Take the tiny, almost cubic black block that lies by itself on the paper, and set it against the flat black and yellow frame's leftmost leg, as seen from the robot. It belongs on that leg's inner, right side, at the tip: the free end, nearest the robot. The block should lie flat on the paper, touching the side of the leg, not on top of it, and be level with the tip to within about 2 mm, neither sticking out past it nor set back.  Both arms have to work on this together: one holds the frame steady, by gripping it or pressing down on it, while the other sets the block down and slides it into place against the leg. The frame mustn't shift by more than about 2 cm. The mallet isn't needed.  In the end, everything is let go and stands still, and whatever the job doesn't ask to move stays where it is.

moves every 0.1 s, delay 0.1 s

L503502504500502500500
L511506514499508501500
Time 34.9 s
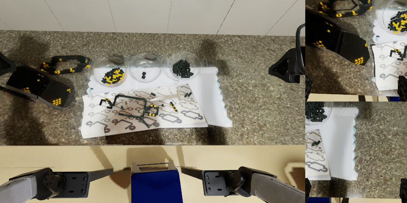C566 R589569304500588547600498502094 L411569301498588547600501503094

L523513530497517502500
L541524547495528503500
L559532559495537504500
L579537562498545505500
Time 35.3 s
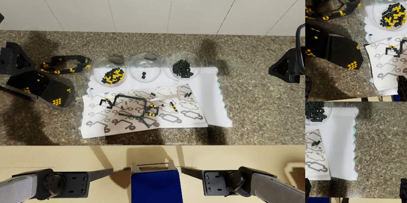C566 R589569304500588547600498502094 L420576310505591540599502484094

L598543559500551504500
L616551549500555504500
L628559535500557503500
L591539521502540500500
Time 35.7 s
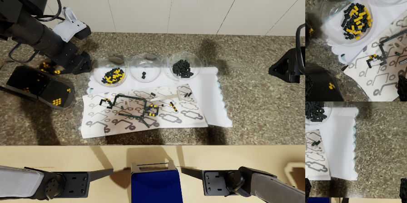C566 R589569304500588547600498502094 L451595326517595526577504436094

L592543507501540499500
L598547494501542499500
L613564481500547500500
L589552477498537500500
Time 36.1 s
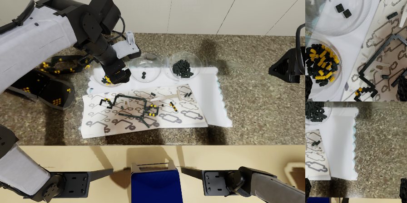C566 R589569304500588547600498502094 L482612327523596516542505409094

L575548471498533499500
L562538474499529498500
L559538473499527498500
L549533472498523499500
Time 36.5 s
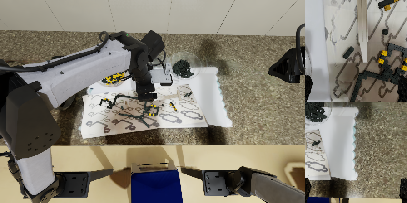C566 R589569304500588547600498502094 L506629318524597506508504400094

L529519480498514498500
L513504494499507497500
L505499501499503497500
L502499500498502498500
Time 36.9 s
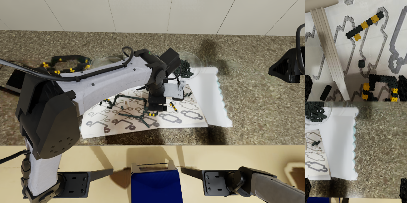C566 R589569304500588547600498502094 L516636311524597502492504400094

L502500499497501498500
L502500498497501498500
L502500498497501498500
L502500498497501499500
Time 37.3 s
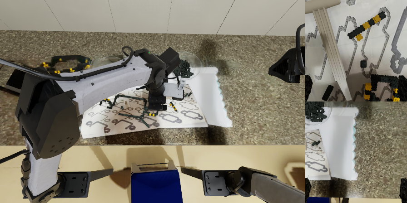C566 R589569304500588547600498502094 L516636312524597502492505400094

L502500497497501499500
L502500497497501499500
L502500497497501499500
L502500497497501499500
L502500497497501499500
L501500497497501499500
L500501497497501499500
L499503498
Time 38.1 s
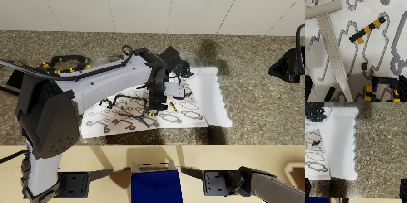C566 R589569304500588547600498502094 L517635312526596502491505400094

L498504498
L498504498
L498504498
L498504498
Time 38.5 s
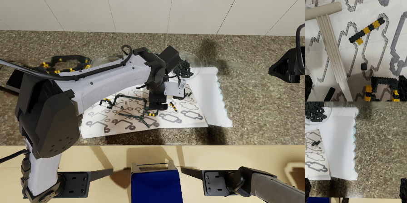C566 R589569304500588547600498502094 L517635312527596501491504400094

L499506497498500502460
L500509496498500502460
L501510495498500502460
L502510494498499502469
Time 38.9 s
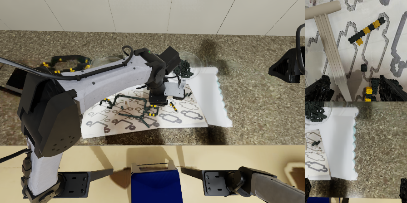C566 R589569304500588547600498502094 L517636312527596501491503400050

L503510494498499502479
L503510494498499502494
L504510494
L505509493
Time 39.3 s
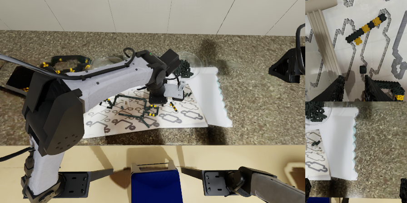C566 R589569304500588547600498502094 L517639311525597499491501400025

L507509493499498501500
L507510492498498501500
L506513492498498501500
L507512493499497501500
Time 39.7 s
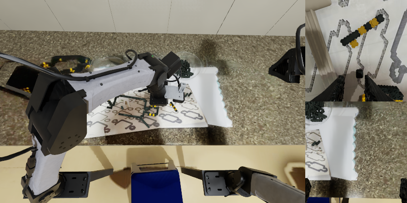C566 R589569304500588547600498502094 L517641310524597498491500400025

L506508494
L505506494
L503506494
L501506495
